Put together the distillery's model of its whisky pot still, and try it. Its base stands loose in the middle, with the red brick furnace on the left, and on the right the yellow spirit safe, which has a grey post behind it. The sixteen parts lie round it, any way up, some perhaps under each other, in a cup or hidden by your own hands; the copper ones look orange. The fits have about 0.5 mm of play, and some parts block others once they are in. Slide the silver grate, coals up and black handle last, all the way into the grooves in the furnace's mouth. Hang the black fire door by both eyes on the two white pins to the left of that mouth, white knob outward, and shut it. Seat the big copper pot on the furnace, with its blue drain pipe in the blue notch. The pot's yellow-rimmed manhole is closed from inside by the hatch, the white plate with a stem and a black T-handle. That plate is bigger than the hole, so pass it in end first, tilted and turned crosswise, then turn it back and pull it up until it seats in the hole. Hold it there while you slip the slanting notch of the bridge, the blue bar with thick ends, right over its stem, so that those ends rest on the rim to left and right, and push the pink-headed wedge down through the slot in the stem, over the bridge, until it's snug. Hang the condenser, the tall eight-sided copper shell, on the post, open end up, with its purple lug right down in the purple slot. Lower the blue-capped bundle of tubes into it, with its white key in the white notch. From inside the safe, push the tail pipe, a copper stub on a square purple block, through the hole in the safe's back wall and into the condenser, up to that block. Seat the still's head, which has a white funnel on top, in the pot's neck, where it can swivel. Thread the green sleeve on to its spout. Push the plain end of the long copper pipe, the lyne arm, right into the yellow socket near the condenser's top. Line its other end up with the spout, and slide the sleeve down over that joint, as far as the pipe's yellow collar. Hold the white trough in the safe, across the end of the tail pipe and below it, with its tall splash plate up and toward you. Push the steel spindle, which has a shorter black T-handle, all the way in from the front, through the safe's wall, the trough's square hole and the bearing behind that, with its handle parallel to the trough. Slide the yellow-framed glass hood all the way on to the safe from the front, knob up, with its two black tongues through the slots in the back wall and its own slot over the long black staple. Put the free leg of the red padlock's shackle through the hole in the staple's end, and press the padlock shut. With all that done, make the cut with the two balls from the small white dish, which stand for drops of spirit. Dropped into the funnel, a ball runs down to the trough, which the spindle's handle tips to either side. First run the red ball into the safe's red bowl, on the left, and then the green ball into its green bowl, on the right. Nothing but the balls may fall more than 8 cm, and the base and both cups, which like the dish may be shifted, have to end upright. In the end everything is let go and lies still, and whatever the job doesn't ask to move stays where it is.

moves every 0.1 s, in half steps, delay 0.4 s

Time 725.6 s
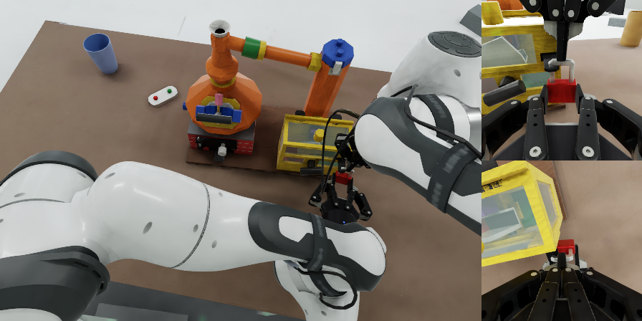C563 R564663327492600498593507463000e592560217 L564675327527528592596501471038e447589270

R499532496 L501478504
R499532496 L501478506
R499534494 L501478506
R499534494 L503480508
R499534494 L503482508
R499534492 L504482509
R499536492 L504484509
R498538490 L503486508
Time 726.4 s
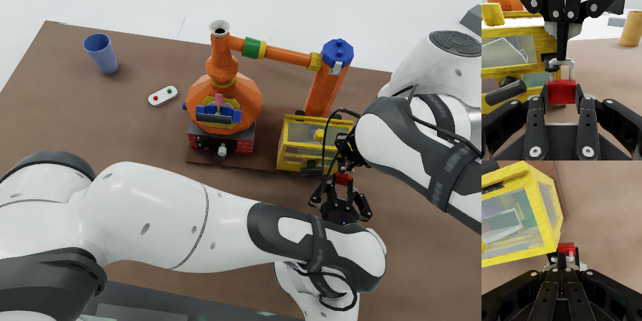C563 R564663328492600498593507463000e592560217 L564674326528528592596501471038e447588270

R498540488 L503490508
R497542486 L503492508
R497542484 L503492508
R497542484 L503492508
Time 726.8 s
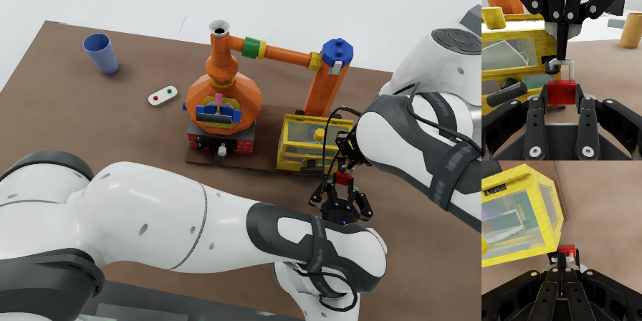C563 R564662328491600499592508463000e592560217 L564673326528528592596501471038e447588270

R499524492498500498500 L501500504502500500518
R500510498500500500500 L498506500500500500518
R500508498 L498508498500500500518
R500500498 L499526492494502501512
R500488500 L499588474485506507500
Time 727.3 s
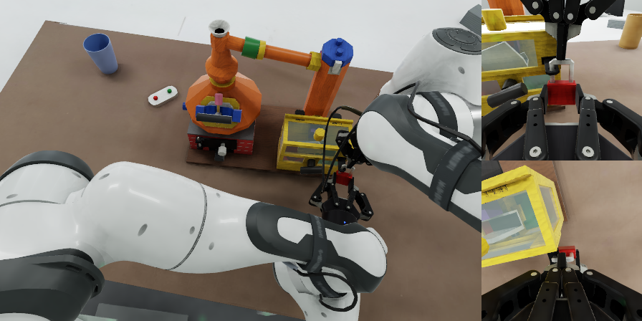C563 R564662329491600499592508463000e592560217 L564673326528528592596501471038e446587269

R499476496 L497638470477506510500
R503480493 L501642469479504510500
R503480493 L501642469479504510500
R503474491 L503638473479504510500
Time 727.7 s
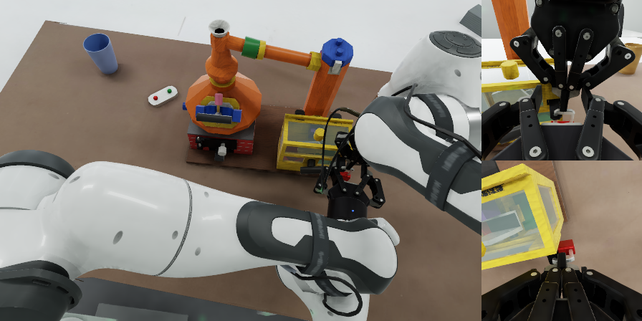C563 R564663329491600499592508463000e591560217 L564656330527517595596499473056e444583267

R503468491 L504624479481502506500
R502462489 L505600485485502505500
R502456487 L504572491489500504500
R502452487 L505544495492500503500
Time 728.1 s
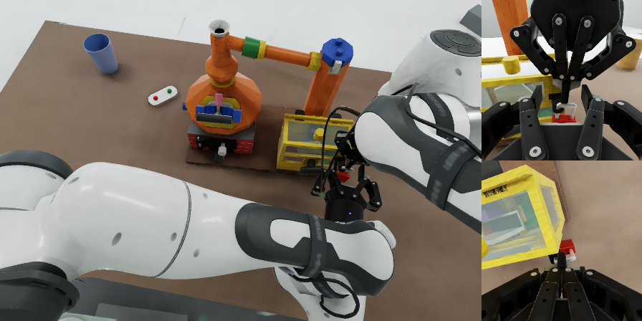C563 R564662329491600500592508463000e591560217 L563660329527519594596501472056e444583267

R501446484 L506520499
R503448483 L506504501
R503452483 L504496501
R503458483 L500496500
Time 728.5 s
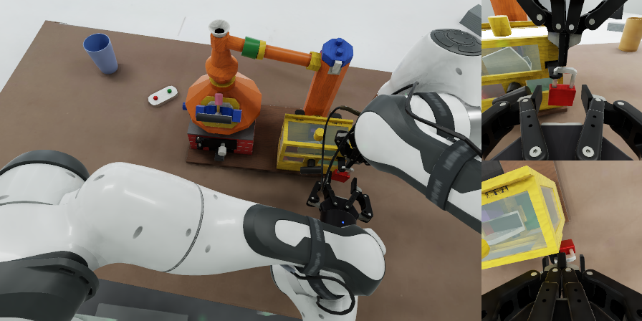C563 R564662329491600500592508463000e592560217 L563672326528526592596501471056e446587269

R503462485
R503464485
R506468487 L496500501
R506476491 L496500501
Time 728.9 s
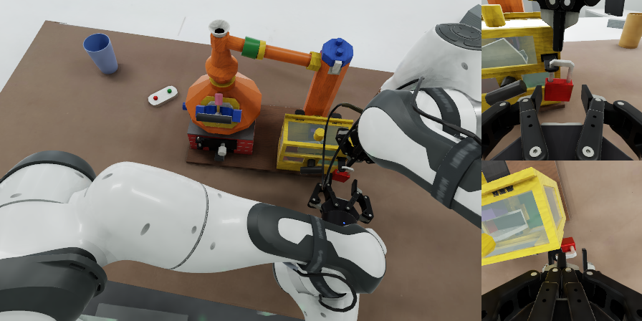C563 R563660329490600499592509463000e592560217 L564674326528527592596501471056e447588270

R505488495 L496500501
R504500497 L496500501
R502508500 L496500501
R502510500
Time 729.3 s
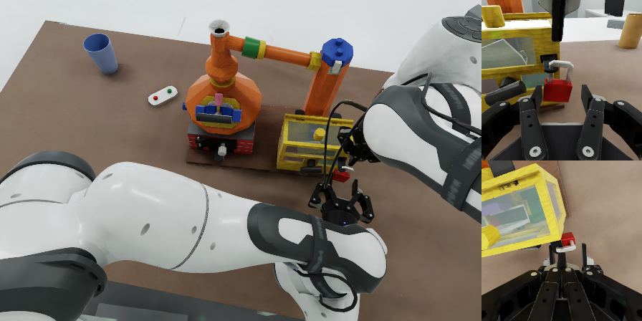C563 R563656327490600499593509463000e594559215 L564673326528527592596500471056e447588270

R500510500
R500510500
R500508502
R501506504
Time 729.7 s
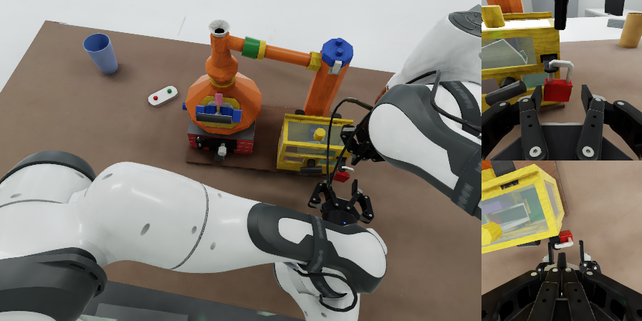C563 R564654327491600500592508463000e595559214 L564674326528528592596501471056e447588270

R501504506
R501504506
R501502506
R501502506
